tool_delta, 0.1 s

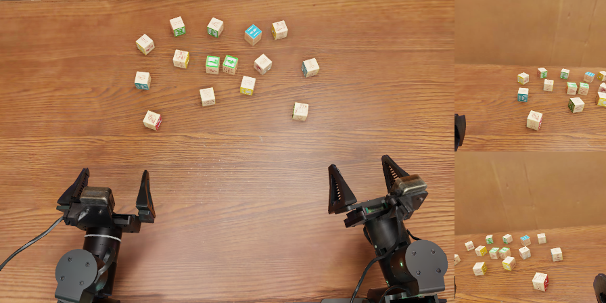R 225 696 219, -26 0 96, 94 20 26, 97. L -190 713 207, 7 6 100, 100 -7 -7, 96. Camera 909, 0 94 33, 100 0 0

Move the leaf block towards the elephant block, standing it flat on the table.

L502500509500497501460
